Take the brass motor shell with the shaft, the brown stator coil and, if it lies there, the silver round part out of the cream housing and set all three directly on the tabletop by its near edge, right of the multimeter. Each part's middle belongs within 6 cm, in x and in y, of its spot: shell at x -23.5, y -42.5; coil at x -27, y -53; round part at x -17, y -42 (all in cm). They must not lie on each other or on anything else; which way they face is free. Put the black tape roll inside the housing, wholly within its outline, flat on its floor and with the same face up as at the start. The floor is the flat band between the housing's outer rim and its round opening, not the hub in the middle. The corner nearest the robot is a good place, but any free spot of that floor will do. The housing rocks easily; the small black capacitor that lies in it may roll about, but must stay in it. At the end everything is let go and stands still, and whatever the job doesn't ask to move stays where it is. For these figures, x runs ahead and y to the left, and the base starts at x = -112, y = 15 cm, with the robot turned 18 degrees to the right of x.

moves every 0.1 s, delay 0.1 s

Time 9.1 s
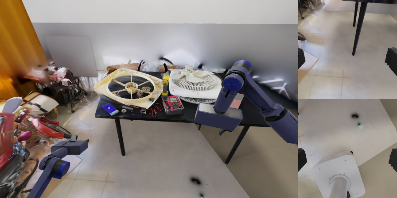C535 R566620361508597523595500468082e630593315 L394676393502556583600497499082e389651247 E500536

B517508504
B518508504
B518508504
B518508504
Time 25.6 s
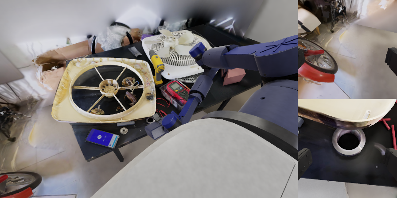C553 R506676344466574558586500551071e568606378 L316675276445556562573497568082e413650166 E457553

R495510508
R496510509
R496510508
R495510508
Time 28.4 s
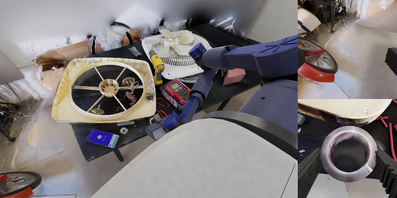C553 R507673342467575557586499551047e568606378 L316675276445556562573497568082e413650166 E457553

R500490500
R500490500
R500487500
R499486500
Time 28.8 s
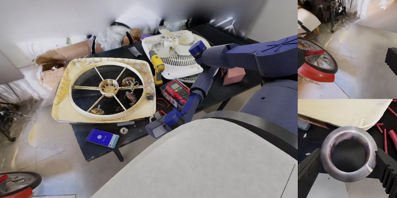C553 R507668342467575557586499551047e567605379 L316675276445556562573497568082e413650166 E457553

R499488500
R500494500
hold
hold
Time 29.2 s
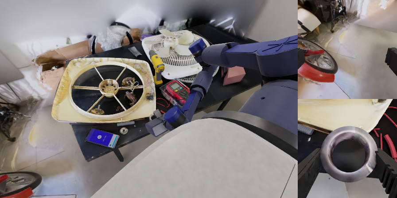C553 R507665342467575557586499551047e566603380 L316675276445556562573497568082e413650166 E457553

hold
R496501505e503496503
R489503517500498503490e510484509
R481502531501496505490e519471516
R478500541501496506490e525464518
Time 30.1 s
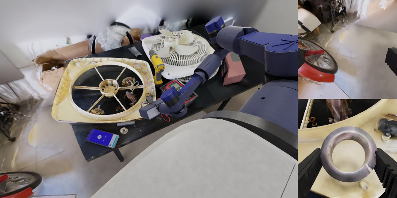C553 R495664363454570555582508557047e579586388 L316675276445556562573497568082e413650166 E457553

hold
hold
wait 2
R500506500
R499512500
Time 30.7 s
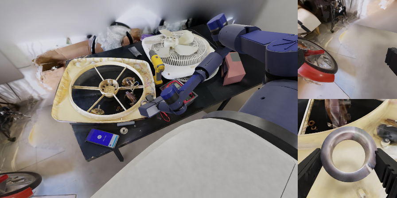C553 R495664365454569555581508558047e580584388 L316675276445556562573497568082e413650166 E457553

R498514500
R498514500
R499514500
R499514500
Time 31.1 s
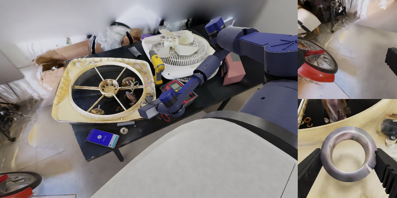C553 R494669365454569556581508558047e579586387 L316675276445556562573497568082e413650166 E457553

R499509499
R499509499
R499512500
R499510500
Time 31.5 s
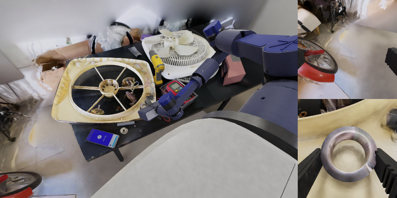C553 R493674365454569556581508558047e578589387 L316675276445556562573497568082e413650166 E457553

R499506500
R499505500
R499504499
R500502499499500500518
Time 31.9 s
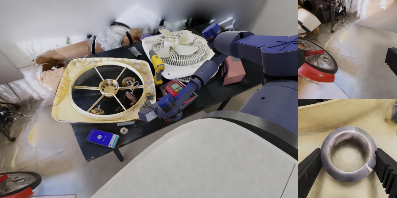C553 R493677365454569556581508558047e578590386 L316675276445556562573497568082e413650166 E457553

R500500500499500500518
R499500500500500501514
hold
hold
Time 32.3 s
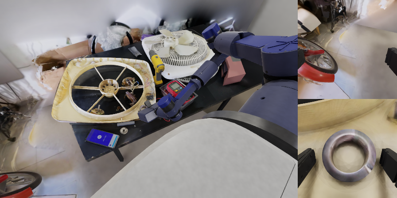C553 R493677365453569555581509558064e578591386 L316675276445556562573497568082e413650166 E457553

hold
R501494500
R502488500
R501486500
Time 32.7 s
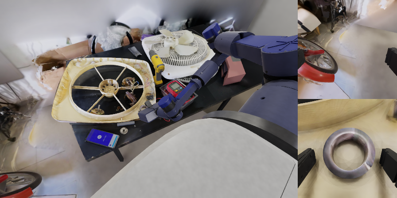C553 R494675364453570554581509558064e578590386 L316675276445556562573497568082e413650166 E457553

R500488500
R501488500500500500516
R502487501500500500516
R501487501500500500506
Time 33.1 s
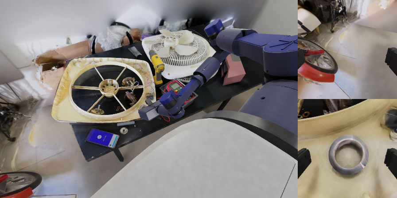C553 R494671364453570554581509558077e579587387 L316675276445556562573497568082e413650166 E457553

R501488500
R500494501
hold
hold
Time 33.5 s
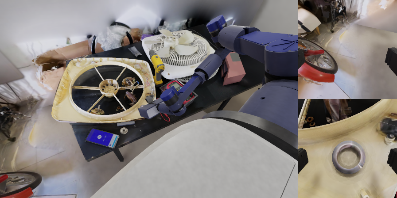C553 R495667364453570554581509558080e580585388 L316675276445556562573497568082e413650166 E457553

hold
R499499502500500499500e498499500
R498499507500499496500e497494502
R496497513500499494500e496486504
R494494518499499492500e495479506
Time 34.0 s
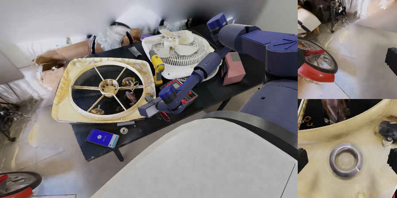C553 R494667366456572554581505559080e579582389 L316675276445556562573497568082e413650166 E457553

R492489520498498490500e496473507
R489484520496498491500e497470507
R487479517495497492500e498468506
R486475513494497494500e499469504
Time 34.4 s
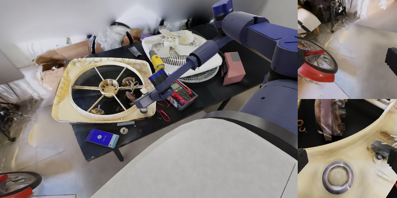C553 R491662374465580549578496562080e578572391 L316675276445556562573497568082e413650166 E457553

R485473510494498496500e500471503
R485474507494498498500e500476502
R487479503495498499500e501481501
R493487502e501489500
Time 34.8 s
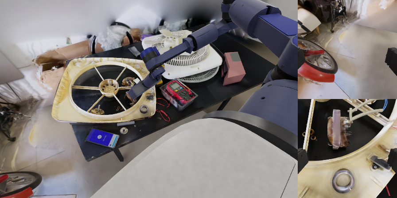C553 R485651377468586540576498565080e577561393 L316675276445556562573497568082e413650166 E457553

R497494501e501496500
hold
hold
hold
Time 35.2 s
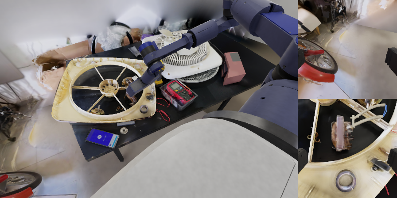C553 R483649378468586539575499566080e577558393 L316675276445556562573497568082e413650166 E457553

hold
R500503503499500499500e500501500
R498509509497501494500e493503500
R496515515495502489500e484507500
R494519515491503486500e478510500
R491519512487503485500e473511499
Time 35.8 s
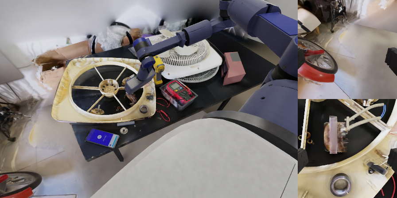C553 R481653384481593533576493564080e571560393 L316675276445556562573497568082e413650166 E457553

R488516505484501486500e472512498
R486513500482501489500e473512497
R485509495482501493500e477511496
R486504493486500496500e481509497
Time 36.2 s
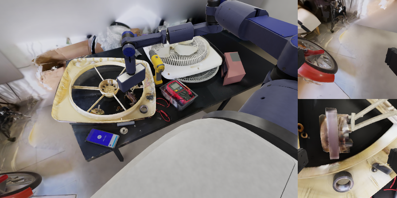C553 R477659385497599511575495566080e562564392 L316675276445556562573497568082e413650166 E457553

R490502495491500498500e487506498
R496501498496500499500e494502499
hold
hold
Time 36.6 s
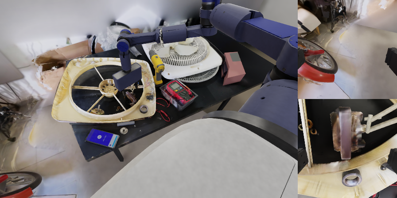C553 R473659384500600500575500566080e558567391 L316675276445556562573497568082e413650166 E457553

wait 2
R501504500
R501508500
R501510500
R501510500500501500500
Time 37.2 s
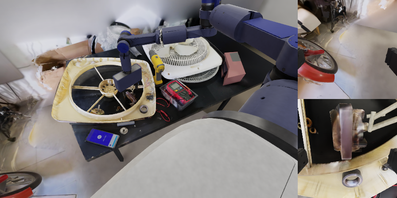C553 R474661383500600500575500566080e558567391 L316675276445556562573497568082e413650166 E457553

R501510500
R500510500
R500511500
R500514500
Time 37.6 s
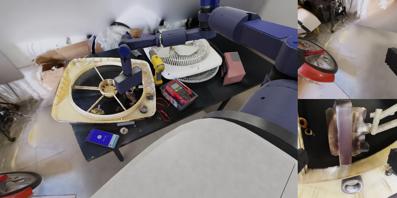C553 R474665383500600500576500565080e558569391 L316675276445556562573497568082e413650166 E457553

R500515500
R500514500
R500514499
R500508499
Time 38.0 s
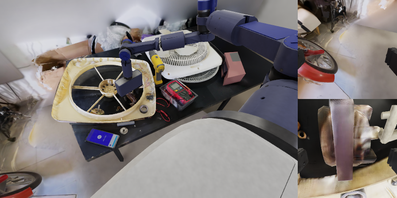C553 R474671383500600500576500565080e557572390 L316675276445556562573497568082e413650166 E457553

R500506500
R500507501
R500504500500500500460
R500501500500500500460
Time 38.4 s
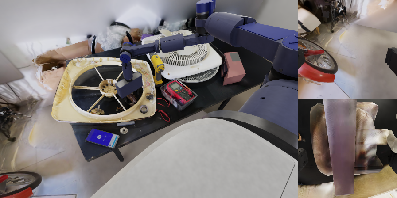C553 R474674383500600500576500565073e556574390 L316675276445556562573497568082e413650166 E457553

R500501500500500500460
R500500500500500500460
R500500500500500500460
R500500500500500500460
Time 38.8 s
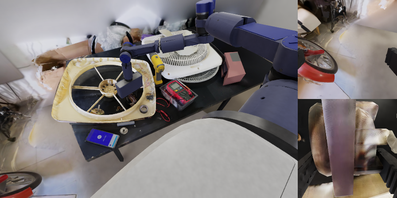C553 R474674383500600500576500565052e556574390 L316675276445556562573497568082e413650166 E457553

R500494500
R500489499
R500486500
R500485501
R499485501
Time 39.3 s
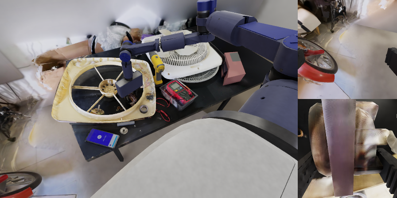C553 R475671383500600499575500566052e557572390 L316675276445556562573497568082e413650166 E457553

R499485500
R499485500
R500487500
R500486501
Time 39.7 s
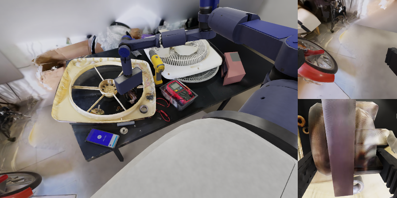C553 R474665383500600499575500566052e558569391 L316675276445556562573497568082e413650166 E457553

R500485501
R499485500
R499486500
R500485500
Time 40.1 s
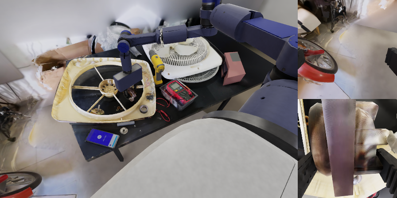C553 R474659383500600499575500566052e558566391 L316675276445556562573497568082e413650166 E457553

R500486500
R499486500
R499486500
R500486501
